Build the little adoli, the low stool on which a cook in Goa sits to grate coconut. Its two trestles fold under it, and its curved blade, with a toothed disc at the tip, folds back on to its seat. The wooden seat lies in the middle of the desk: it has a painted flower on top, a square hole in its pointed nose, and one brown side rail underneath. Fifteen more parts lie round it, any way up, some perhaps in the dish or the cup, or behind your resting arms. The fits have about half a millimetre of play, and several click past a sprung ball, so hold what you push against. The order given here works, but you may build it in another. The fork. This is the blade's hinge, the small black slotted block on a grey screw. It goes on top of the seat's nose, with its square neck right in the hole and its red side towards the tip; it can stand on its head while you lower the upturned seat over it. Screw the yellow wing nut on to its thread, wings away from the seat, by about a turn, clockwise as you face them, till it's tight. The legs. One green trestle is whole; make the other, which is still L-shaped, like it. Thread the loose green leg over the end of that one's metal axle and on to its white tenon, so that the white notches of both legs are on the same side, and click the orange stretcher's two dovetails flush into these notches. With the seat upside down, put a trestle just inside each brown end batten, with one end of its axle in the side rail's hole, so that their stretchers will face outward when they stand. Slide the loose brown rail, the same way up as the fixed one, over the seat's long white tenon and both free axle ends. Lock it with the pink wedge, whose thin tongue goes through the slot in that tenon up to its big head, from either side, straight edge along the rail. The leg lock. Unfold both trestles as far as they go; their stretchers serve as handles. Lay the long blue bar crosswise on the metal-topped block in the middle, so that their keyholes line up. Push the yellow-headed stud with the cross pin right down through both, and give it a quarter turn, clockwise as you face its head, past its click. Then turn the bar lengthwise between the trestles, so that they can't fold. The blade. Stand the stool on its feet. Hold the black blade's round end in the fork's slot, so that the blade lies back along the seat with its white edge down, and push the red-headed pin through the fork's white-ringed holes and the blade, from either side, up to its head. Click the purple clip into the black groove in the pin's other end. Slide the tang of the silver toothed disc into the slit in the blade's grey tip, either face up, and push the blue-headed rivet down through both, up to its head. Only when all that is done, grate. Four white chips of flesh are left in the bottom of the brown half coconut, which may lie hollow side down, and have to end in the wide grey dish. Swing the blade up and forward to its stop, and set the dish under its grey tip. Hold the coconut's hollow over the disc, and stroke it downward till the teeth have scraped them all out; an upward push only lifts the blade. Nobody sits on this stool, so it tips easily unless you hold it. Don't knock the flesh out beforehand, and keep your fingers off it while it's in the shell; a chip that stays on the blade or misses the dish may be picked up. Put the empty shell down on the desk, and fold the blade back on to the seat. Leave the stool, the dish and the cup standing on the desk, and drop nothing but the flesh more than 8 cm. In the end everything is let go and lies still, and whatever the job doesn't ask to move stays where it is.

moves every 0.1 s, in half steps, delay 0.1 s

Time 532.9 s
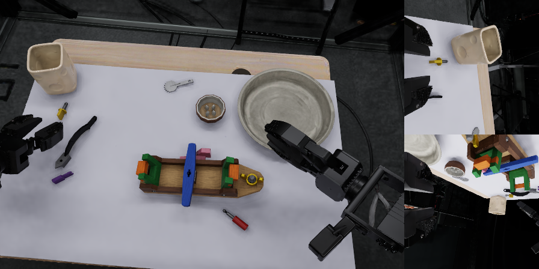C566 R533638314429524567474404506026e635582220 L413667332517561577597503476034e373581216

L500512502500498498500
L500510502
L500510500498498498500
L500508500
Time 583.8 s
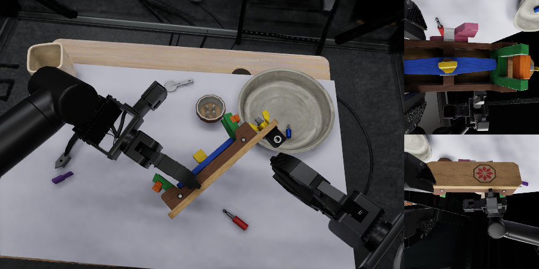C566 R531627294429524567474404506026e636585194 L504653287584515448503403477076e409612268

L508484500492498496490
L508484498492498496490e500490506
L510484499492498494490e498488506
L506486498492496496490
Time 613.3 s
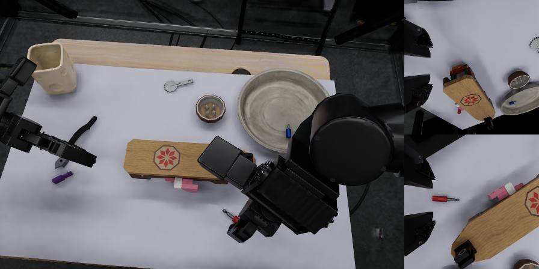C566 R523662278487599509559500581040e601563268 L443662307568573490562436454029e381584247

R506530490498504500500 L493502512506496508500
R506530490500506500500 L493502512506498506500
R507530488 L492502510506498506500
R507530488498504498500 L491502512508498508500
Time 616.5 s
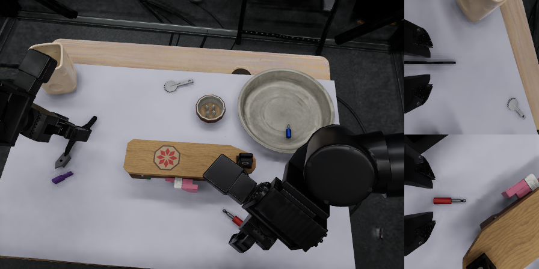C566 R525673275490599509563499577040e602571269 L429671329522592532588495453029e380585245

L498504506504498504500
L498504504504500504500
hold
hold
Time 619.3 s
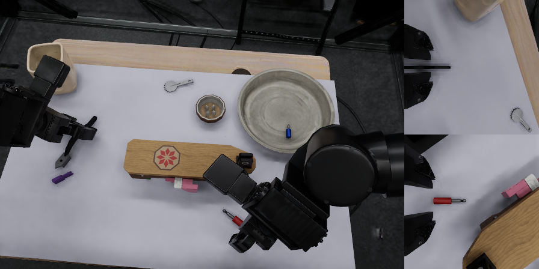C566 R525673275490599509563499577040e602571269 L430679333519592535589499454021e382588248

L504502500
hold
hold
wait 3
L502498500
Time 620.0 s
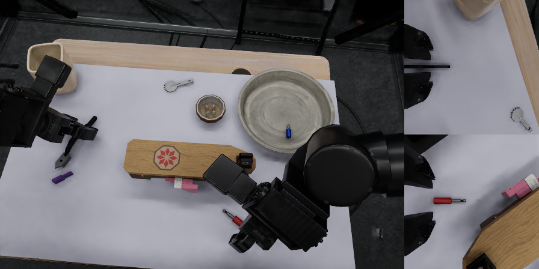C566 R525673275490599509563499577040e602571269 L430679333519592535589499454021e382588248

L502498500500502498500
hold
hold
hold
hold
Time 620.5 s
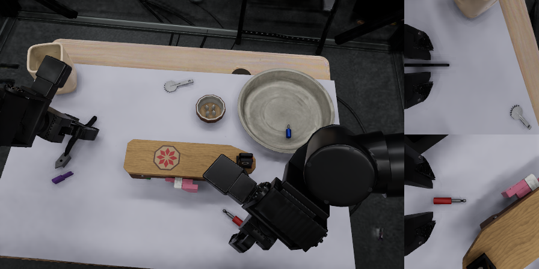C566 R525673275490599509563499577040e602571269 L431679333520592535588498453021e382588249

L498500502500500500479
L500500502500500500479
L500500500500500502486
hold
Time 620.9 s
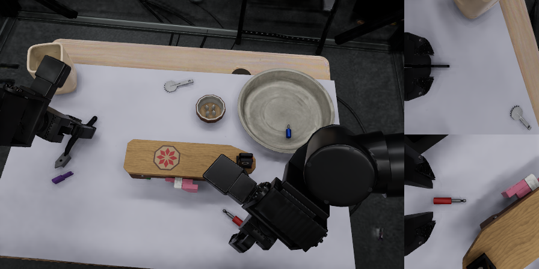C566 R525673275490599509563499577040e602571269 L430679334519592535589499454005e382588249

hold
hold
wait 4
R498512502500500500491
R496524504500500500491
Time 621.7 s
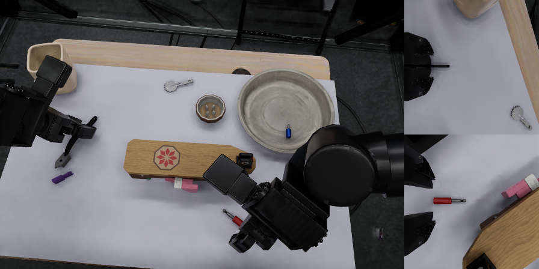C566 R525673275490599510563499577039e602571269 L431679333519592535588499453005e383588249

R498528502498500500492
R498522500
R500518502
R498516500
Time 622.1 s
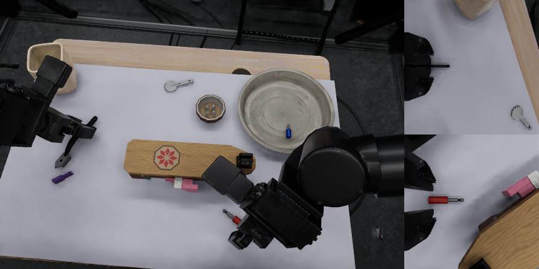C566 R525678276489599509563499578031e601573270 L431679333519592535588499453005e383588249

R498516500
R498518500
R500516500
R500510498
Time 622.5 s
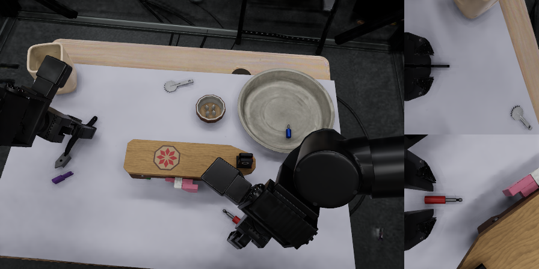C566 R524680276489599509563499578031e600575271 L431679333519592535588499453005e383588249

R498506498
R498504500
R500502500
hold
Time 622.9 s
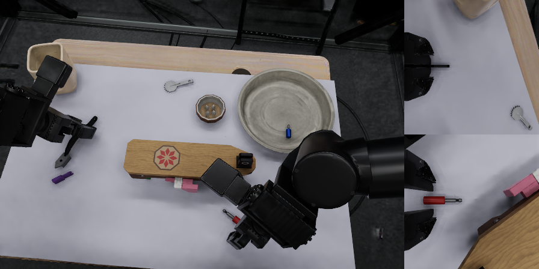C566 R524681276489599509563500578031e600576271 L431679333519592535588499453005e383588249

hold
R500502500500500500470
R500502500500500500470
R500502498500500500478
R500502498500500500488
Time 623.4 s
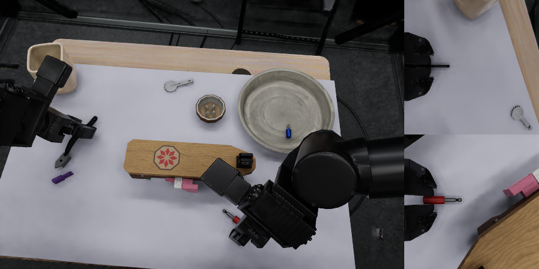C566 R524681276489599509563499578014e600576271 L431679333519592535588499453005e383588249

R500502498500500500488
R502502498498502500488
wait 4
R502496500500498500490 L504488500
R500490500502494500490 L508478498500504498496
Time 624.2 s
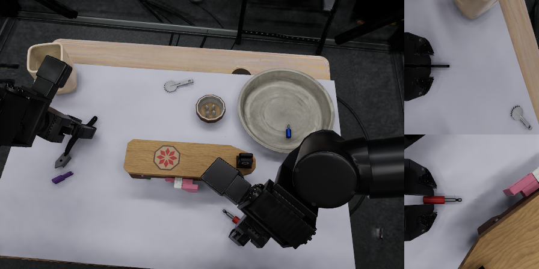C566 R524681276489599509563500577014e600575271 L431679333519592534588499453005e383588249

R500486500502492498490 L512470501
R498482502502494500490 L508470500502504500496
R496482502502494500490 L508470498
R498482502502494500490 L508468498502504500496
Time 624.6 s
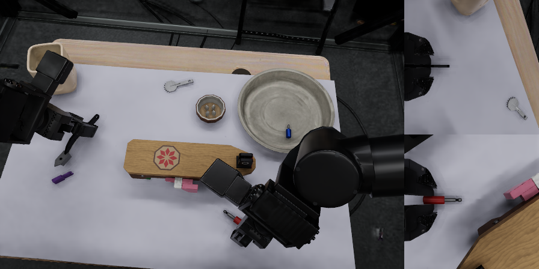C566 R525679276490599509560499580014e600574271 L434674332521592534587498450005e382587249

R496482502502492500490 L508468500
R496486502502494500490 L506474500502504500496
R496490502502492500490 L510478499500506500496
R498494502502490500490 L514478497500506500496
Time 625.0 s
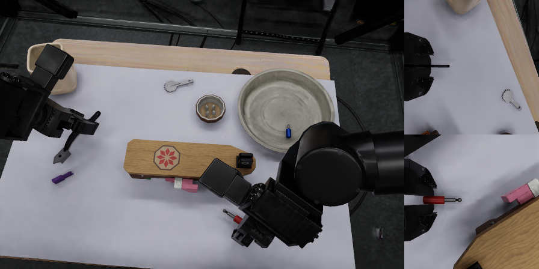C566 R525677276490599509557498582014e599572271 L435669332522592533585499448005e382585249

R498496504504490498490 L520474499502506498496
R496496502504490498490 L522474497502508498496
R496496502504488500490 L520476495500508500496
R498494502502490500490 L520476497500508500496
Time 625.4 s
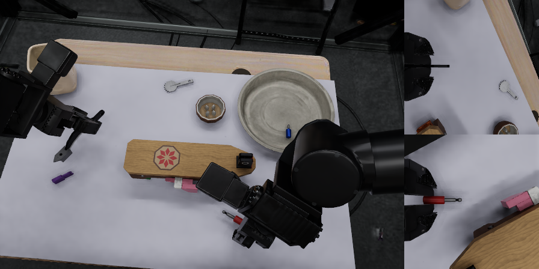C566 R525676276490599510551496586014e598571271 L439665330524592532583498444005e382584249

R498494502502490498490 L520476497502506498496
R496496504504490498490 L520476497502506498496
R496496504504490500490 L520480495502508500496
R498496502502488500490 L522480495502510500496
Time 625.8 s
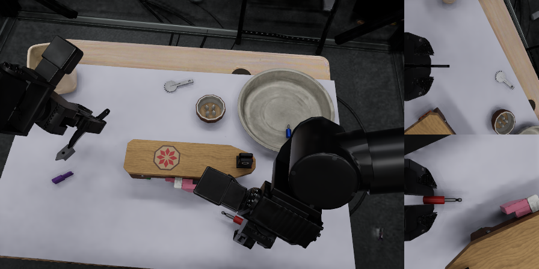C566 R525676276490599511545495589014e597571272 L443661329526591531580498439005e383583251

R498494502502488500490 L526482493500510500496
R496494504504490500490 L524482495500508500496
R496496502504490498490 L526482495502508498496
R498496500502490498490 L524482495502510498496
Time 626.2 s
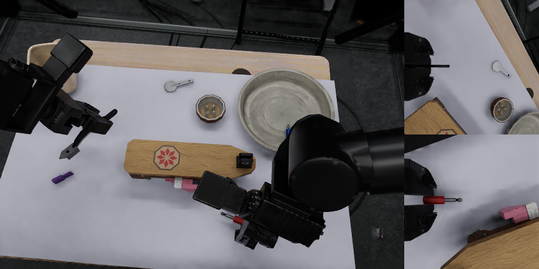C566 R525676277490599512539493592014e597570272 L448657328528591530575498434005e384583252

R498496502502488500490e500504502 L524482495502510500496
R498496504504490500490e500506500 L522484497502508500496
R496496500502490500490 L526488495500510498496
R496496500502490500490 L526490493500510498496
